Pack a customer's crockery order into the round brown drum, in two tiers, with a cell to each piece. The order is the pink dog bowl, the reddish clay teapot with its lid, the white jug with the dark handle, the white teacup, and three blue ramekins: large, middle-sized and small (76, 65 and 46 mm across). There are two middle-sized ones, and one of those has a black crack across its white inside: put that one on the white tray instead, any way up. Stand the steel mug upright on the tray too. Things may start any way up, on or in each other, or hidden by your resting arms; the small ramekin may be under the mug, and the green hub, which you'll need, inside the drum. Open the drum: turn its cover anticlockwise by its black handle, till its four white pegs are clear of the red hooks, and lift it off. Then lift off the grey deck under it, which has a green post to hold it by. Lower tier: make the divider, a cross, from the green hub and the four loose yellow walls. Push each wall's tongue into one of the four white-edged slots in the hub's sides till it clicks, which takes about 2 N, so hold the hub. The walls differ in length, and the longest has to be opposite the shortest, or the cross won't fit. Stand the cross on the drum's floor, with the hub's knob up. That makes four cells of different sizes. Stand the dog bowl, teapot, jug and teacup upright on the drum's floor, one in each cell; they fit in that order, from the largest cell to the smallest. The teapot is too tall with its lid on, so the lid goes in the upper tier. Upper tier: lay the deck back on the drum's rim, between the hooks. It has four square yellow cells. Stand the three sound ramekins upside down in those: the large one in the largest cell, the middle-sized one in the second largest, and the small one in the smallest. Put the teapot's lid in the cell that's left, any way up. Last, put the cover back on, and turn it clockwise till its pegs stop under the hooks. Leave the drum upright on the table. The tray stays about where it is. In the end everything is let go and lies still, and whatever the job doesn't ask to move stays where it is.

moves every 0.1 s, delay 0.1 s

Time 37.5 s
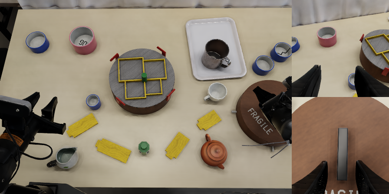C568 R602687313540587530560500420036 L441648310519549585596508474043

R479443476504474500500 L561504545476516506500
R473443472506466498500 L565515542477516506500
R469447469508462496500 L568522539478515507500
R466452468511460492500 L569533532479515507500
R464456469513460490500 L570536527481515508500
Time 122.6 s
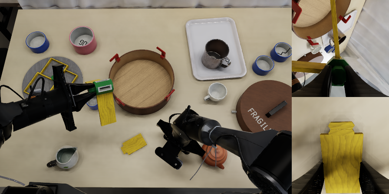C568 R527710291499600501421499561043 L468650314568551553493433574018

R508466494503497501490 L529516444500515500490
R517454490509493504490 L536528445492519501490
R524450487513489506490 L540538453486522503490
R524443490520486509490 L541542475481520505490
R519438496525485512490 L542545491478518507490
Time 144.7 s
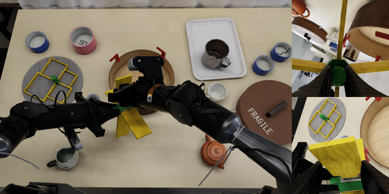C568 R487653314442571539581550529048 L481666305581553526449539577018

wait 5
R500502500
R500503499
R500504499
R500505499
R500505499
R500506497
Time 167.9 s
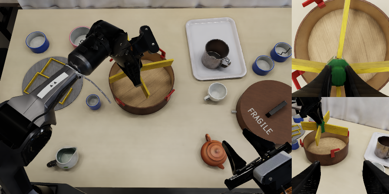C568 R553646282454530584588499548053 L494672342520595523536515408018

L500513502
L500509502
L500507502
L500507502
L500506502
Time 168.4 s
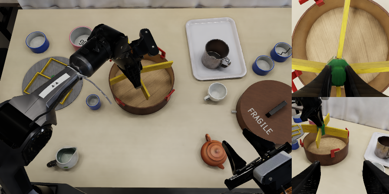C568 R553646282454530584588499548053 L494674342520595523536515408018

L500506502
L500506501
L499505501
L500503500
L500501500
hold
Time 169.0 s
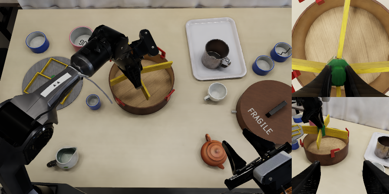C568 R553646282454530584588499548053 L494676342520595523538514408018

hold
L501503499500500501490
L502506498501500503490
L502510498501500503490
L502513498502501504490
L502512499502501504490
L502509500502501503490
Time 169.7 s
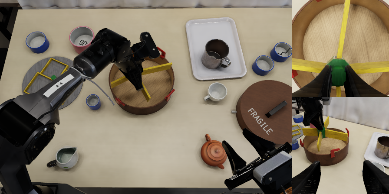C568 R553646282454530584588499548053 L494679342518596523539515409018

L504505501
L505502501
L504501501502502500490
L503499502502502499490
L501500501503502497490
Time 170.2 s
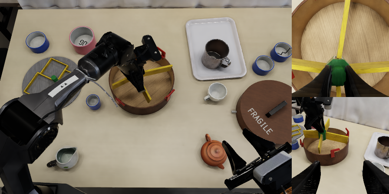C568 R553646282454530584588499548053 L494681342517596524539516409018

L498502500504502495490
L498502498504502494490
L498499500505502493490
L501496498504502495490
L503494494504502497490
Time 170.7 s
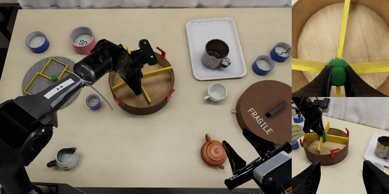C568 R553646282454530584588499548053 L494685341522594526539516409018

L505493491503502498490
L505493490
L505494491
L505494492
L502495496499501499490
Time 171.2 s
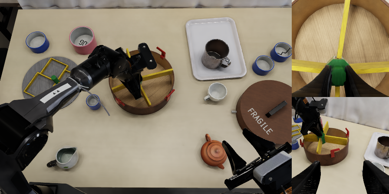C568 R553646282454530584588499548053 L494685339525593528539517409018

L501495499497500498490
L500494501494501498490
L500495501492501497490
L498497501491502497490
L498498501491502497490
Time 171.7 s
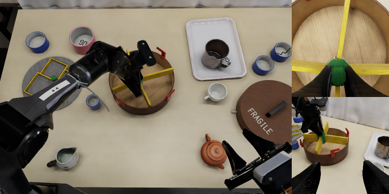C568 R553646282454530584588499548053 L495684339528593523540510409018

L499498501492502497490
L499498501493502498490
L500498499496502499490
L500498498498502500490
L501498498
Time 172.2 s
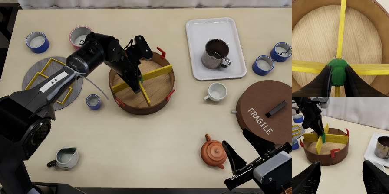C568 R553646282454530584588499548053 L494684340531594515541501409018

L501498498
L501498498
L500498498
L500499499
hold
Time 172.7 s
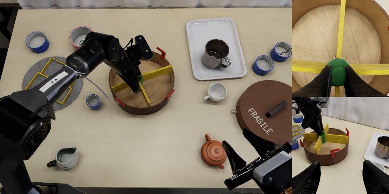C568 R553646282454530584588499548053 L494683340531594514540501408018

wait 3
L500501500
L500503500
L500506501
L500509502
L500512502
L500514502
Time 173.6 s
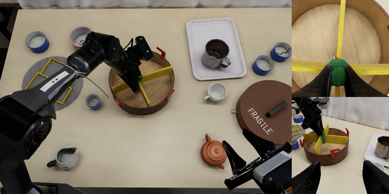C568 R553646282454530584588499548053 L494684340531594513539500408018

L500517502
L500518502
L500519502
L500518502
L500514502
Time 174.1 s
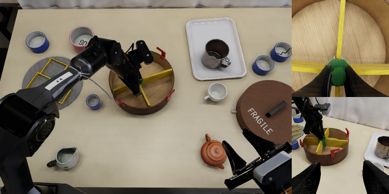C568 R553646282454530584588499548053 L494690340531594513539500408018

L500512501
L499511501
L499511501
L500509501
L500509501
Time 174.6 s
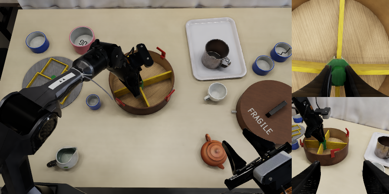C568 R553646282454530584588499548053 L494694340531594513539500408018

L499510501
L499509501
L499508501
L499505501
L499504501
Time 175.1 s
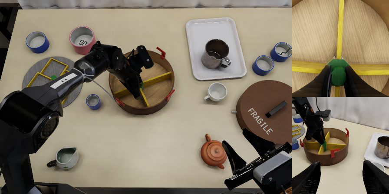C568 R553646282454530584588499548053 L494697340531594513539500408018

L499503501
L499503501
L499502500
hold
hold
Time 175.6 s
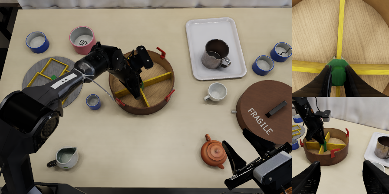C568 R553646282454530584588499548053 L494697340531594513539500408018

hold
L500501500500500501514
L500501500500500501510
L500501500500500501507
hold
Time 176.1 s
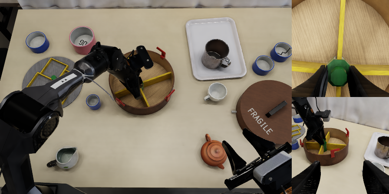C568 R553646282454530584588499548053 L494697341531594514539501408027

hold
hold
L497495499
L494488499
L491476497
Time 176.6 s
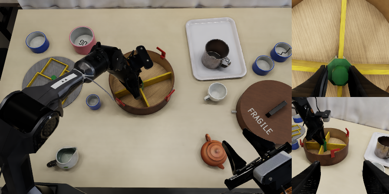C568 R553646282454530584588499548053 L494697341530594514539501408027

L488464495
L483459506502494499500
L479460518503489498500
L469466540505480497494
L460470555507473496494
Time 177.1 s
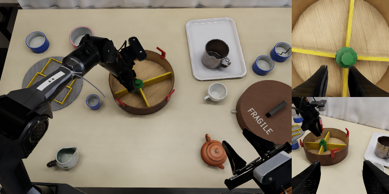C568 R553646282454530584588499548053 L488686343530594517545502411026

L450474563508467496500
L445480564507465495500
L440487561507464495500
L436490558506464495500
L430495552506464495500
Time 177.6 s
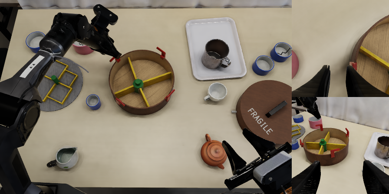C568 R553646282454530584588499548053 L468679368522590537580505441022

L426499548505464495500
L424504540504465495500
L424507535504466495500
L440507524503473496500
L455504518503480497500
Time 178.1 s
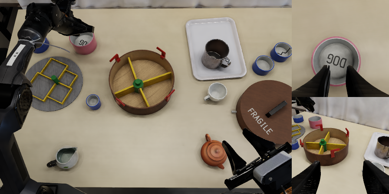C568 R553646282454530584588499548053 L438682385505588547599502486022

L475499511503489498500
L490496507503495499500
L498494505503499500500
L499494504
L499495503
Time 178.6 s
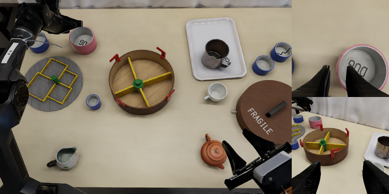C568 R553646282454530584588499548053 L430684387500587548600500500022

L500495503
L500495503
L499496502
L500496501
L500497501
L500498501
L500498501
L500498500
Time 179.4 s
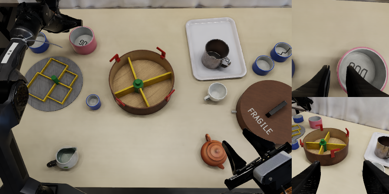C568 R553646282454530584588499548053 L430683388500587550600500500022

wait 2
L500503500
L501508500
L502518500
L503528499499500499500
L503535498
L504540498
L503538497
